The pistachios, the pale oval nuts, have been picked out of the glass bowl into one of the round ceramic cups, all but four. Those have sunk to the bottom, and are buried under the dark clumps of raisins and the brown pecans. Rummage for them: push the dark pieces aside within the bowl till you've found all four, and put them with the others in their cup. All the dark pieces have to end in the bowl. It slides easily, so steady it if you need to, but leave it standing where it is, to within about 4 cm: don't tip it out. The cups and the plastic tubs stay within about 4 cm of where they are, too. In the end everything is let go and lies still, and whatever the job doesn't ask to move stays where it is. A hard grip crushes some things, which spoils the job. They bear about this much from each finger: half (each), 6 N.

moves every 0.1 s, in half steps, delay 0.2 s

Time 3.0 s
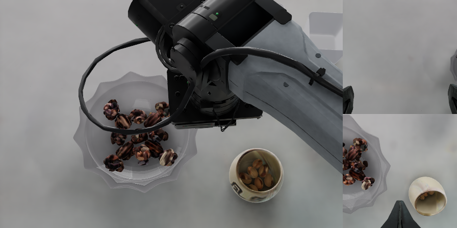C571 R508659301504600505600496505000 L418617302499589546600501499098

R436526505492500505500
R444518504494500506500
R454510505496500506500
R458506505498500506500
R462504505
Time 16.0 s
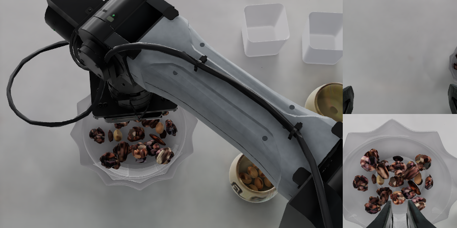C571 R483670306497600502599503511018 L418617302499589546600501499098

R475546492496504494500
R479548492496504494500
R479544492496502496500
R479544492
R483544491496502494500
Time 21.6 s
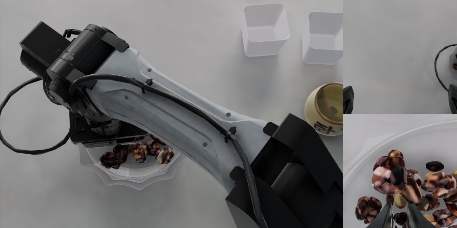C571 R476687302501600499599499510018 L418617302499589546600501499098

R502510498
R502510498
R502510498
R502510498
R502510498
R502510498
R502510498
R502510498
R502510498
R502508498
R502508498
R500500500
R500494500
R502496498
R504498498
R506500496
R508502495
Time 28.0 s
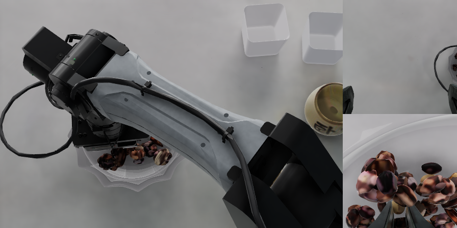C571 R476689301502600498599499510016 L418617302499589546600501499098

R502496506
R505496512
R507496516
R505494514
R503492510
R501494510
R501494510
R501492510
R501492510
R501494510
R501494510
R501494510
R501494510
R501494508
R501494508
R501494508
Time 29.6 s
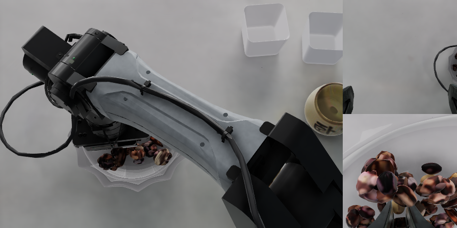C571 R476689301502600497599498511016 L418617302499589546600501499098

R501494508
R501494508
R500494506
R498494504
R498494502
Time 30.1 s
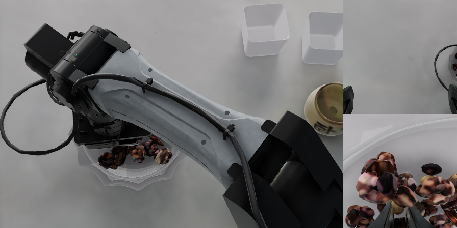C571 R477689302502600497599499511016 L418617302499589546600501499098

R498494502
R498494502
R498494502
R498494502
R498494502
R498494500
R496494500
R496496498
R496496498500500502495
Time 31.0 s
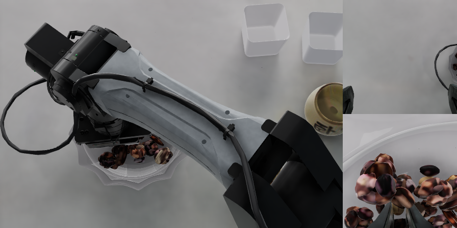C571 R477689302502600498599498511016 L418617302499589546600501499098

R498496498500500502495
R498496498500500502495
R500496496500500502495
R500496496500500502495
R500498496500500502495
R494492502500500504509
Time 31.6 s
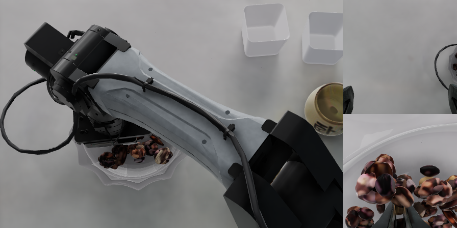C571 R477689302502600498599498511012 L418617302499589546600501499098

R488488507502500506500
R488478507
R488468507
R486444507
R488426507
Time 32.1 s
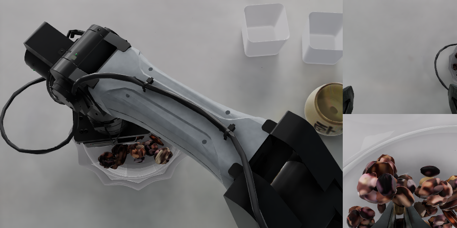C571 R477688303501600499599499511012 L418617302499589546600501499098

R492414507502490504500
R500418502500480504500
R527444492500470502500
R551466486498464500500
R563472479498466500500
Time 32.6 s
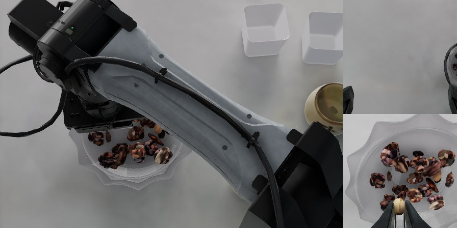C571 R476671303500600500599500515012 L418617302499589546600501499098

R567464479500466504500
R570466473502464506500
R580478464500464504500
R556484474500472504500
R558488476498470504500
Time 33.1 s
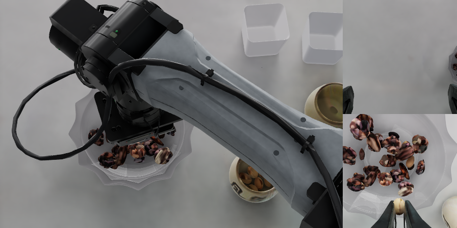C571 R488669299502600498595499532012 L418617302499589546600501499098

R564492475498464504500
R568492473498464502500
R570488475500462504500
R572490473500460504500
R570492473498462502500
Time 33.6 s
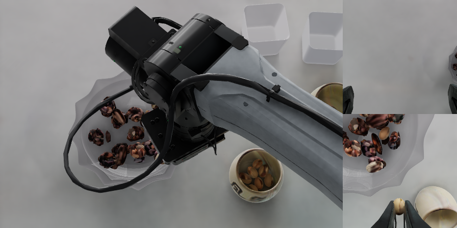C571 R504668293502600498587499550012 L418617302499589546600501499098

R564494475498462502500
R555498478500464504500
R551500478500468504500
R543498481500472504500
R529498486498478502500
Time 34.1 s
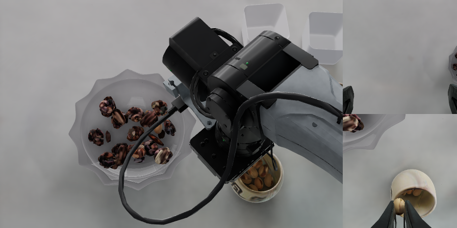C571 R518668289502600497575500566012 L418617302499589546600501499098

R519504491498484502500
R515512491498486502500
R515514491498490502500
R513510491500490502500
R511510491500492504500
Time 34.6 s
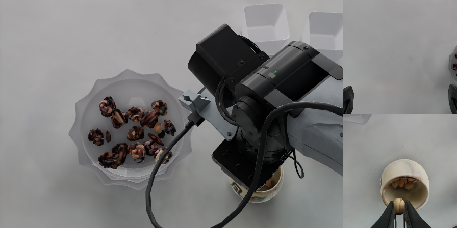C571 R523669287502600497568501574012 L418617302499589546600501499098

R513510491500492504500
R513508491498492502500
R508504493498494502500
R504500496
R502500496
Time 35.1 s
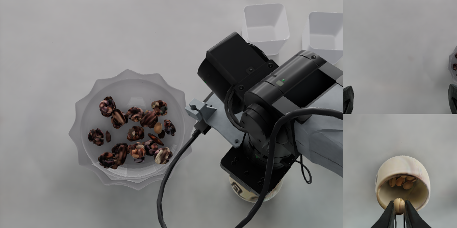C571 R525672286502600496565501576012 L418617302499589546600501499098

R502500496
R502500496
R502498496
R500498496
hold
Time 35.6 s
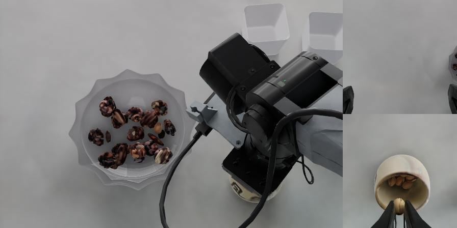C571 R526672286502600496563501577012 L418617302499589546600501499098

hold
hold
hold
hold
hold
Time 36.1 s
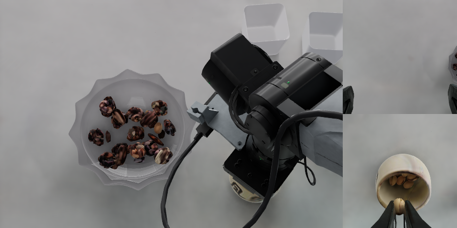C571 R526672285501600496563502578012 L418617302499589546600501499098

R504512502
R506522504
R508520501
R504520502
R502520502
R502522500
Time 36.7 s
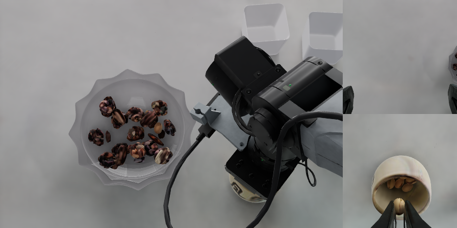C571 R526674286500600497563502577012 L418617302499589546600501499098

R502524500
R502520500
R500522500
R498526502
R500524500496500496500
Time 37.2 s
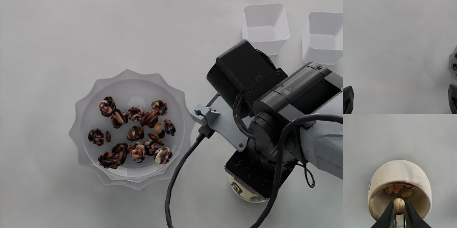C571 R526676286499600498563502577012 L418617302499589546600501499098

R502522498496500494514
R502518496496500494505
R502516498496500494500
R502516498496500494500
R502516498496500494500
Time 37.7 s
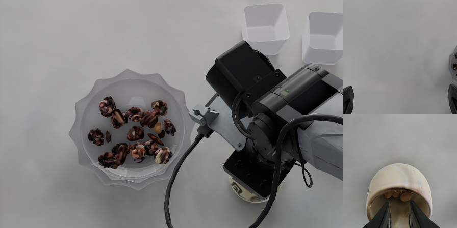C571 R526678287499600499563502577021 L418617302499589546600501499098

R502512498
R502506500
hold
hold
hold
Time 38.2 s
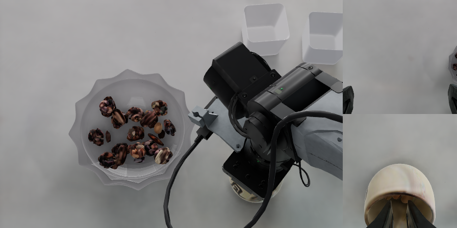C571 R526680287501600496563502577017 L418617302499589546600501499098

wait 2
R496488506
R493476513
R485450519500494502500
R480426524504486504500
R452430530506474506500
R430444533506466506500
R432464527504466504500
R427478519502462502495
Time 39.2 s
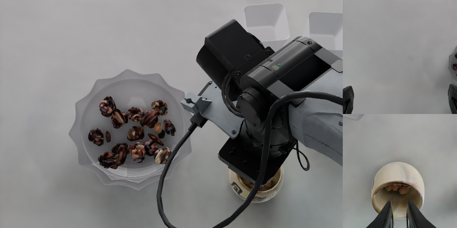C571 R524672289502600495561503579017 L418617302499589546600501499098

R421482520502458502495
R427486519502462504495
R427488521502462502495
R424486526502462502495
R416486528502462504495
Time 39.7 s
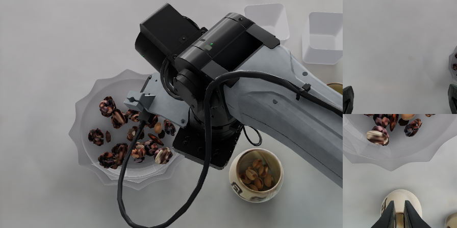C571 R509669294502600495540503592010 L418617302499589546600501499098

R416490528502460504495
R416490528502460504500
R418490526502460504500
R431508519502460504500
R447520514502464504500
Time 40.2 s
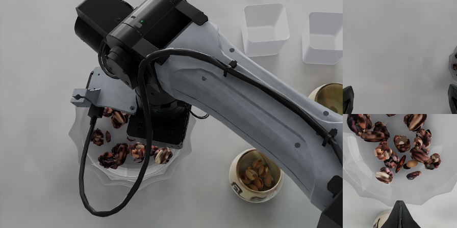C571 R493669300503600495519504598000 L418617302499589546600501499098

R461524509502468502509
R470516506502474502500
R476512504502478504500
R478510506504482506500
R482512505504486504500
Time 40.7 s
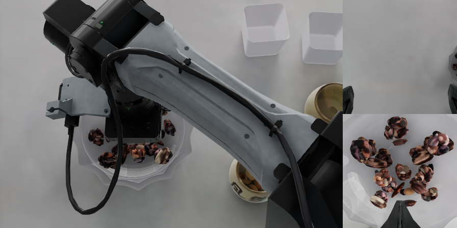C571 R486674302504600494502506600000 L418617302499589546600501499098

R490518499500486500500
R496522494500488498500
R496526494498488498500
R497526492498488498500
R495520492498488498500
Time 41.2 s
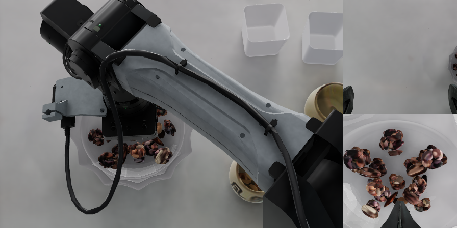C571 R484676304501600497496503600000 L418617302499589546600501499098

R497516492498490498500
R497510492500492498500
R497508492500494498500
R497506492
R496504494
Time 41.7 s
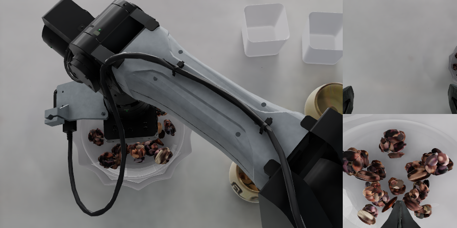C571 R484679304502600497493503600000 L418617302499589546600501499098

R498504494
R500504496
R500504498
hold
hold
